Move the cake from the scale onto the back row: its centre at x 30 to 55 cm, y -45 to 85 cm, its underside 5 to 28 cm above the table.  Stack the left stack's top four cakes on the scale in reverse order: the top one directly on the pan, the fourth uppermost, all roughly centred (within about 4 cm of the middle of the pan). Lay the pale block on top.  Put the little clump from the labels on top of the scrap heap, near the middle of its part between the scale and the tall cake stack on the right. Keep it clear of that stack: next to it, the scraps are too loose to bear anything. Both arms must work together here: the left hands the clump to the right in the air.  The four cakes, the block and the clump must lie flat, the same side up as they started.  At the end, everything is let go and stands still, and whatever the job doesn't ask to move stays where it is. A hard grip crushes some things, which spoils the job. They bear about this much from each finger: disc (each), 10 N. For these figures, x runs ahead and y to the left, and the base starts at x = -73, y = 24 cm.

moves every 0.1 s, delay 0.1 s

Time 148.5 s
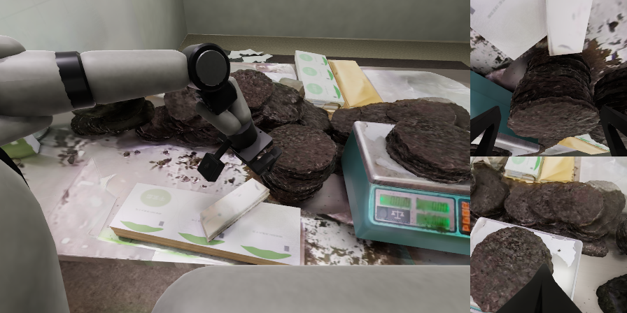C546 R650550352493567574600500509000e612499241 L510597338530593520437504578089e430525289

L483506494498501505500
L488505494498501504500
L489503496499501503500
L490503496
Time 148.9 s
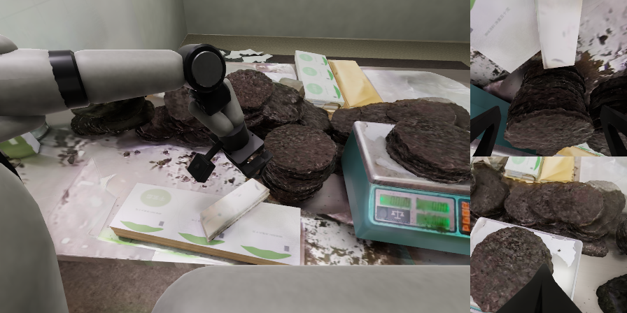C546 R650550352493567574600500509000e612499241 L505599337525595518438502579089e429525288

L491503496499500502500
L493503495498500502500
L493503495498501502500
L493502496498501502500
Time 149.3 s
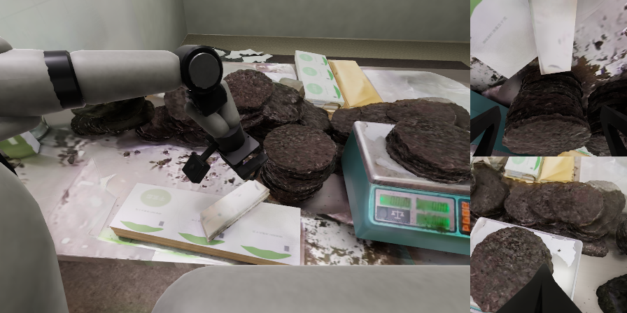C546 R650550352493567574600500509000e612499241 L502599337523596517439501579089e429524287

L494502497
L496502497
L496502498
L496501498
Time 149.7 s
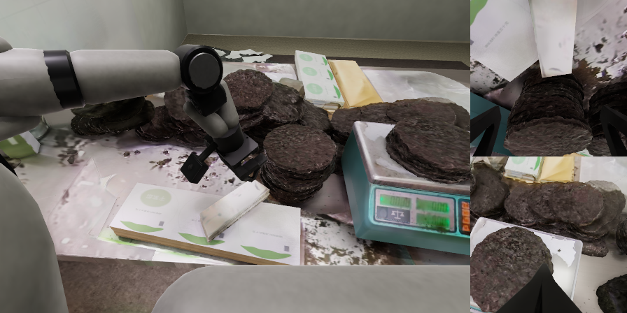C546 R650550352493567574600500509000e612499241 L502599336523596516439501580089e429524287

L497501498
L497501498
L498501499
hold
hold
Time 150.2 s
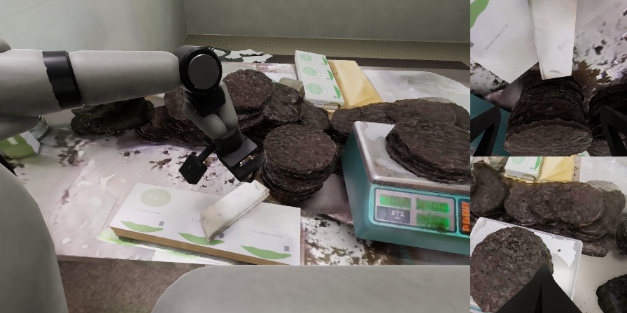C546 R650550352493567574600500509000e612499241 L501600336522596516439501579089e428524287

hold
L498514500500499501500
L497529500500498501500
L497539499500497500500
L500527499
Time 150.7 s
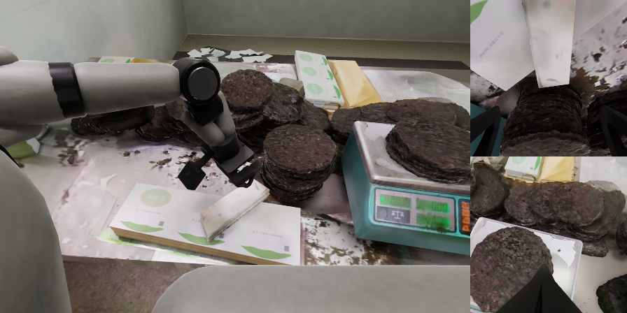C546 R650550352493567574600500509000e612499241 L499607335521597516438501578089e428527287

L501525501501498499500
L501529503501497499500
L499538500500497500500
L500528498
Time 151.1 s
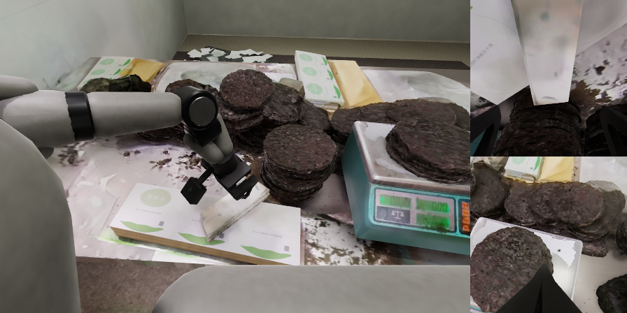C546 R650550352493567574600500509000e612499241 L498618336521596516435501576089e428533288

L502523501
L503524503502499499500
L503520500
L504518497
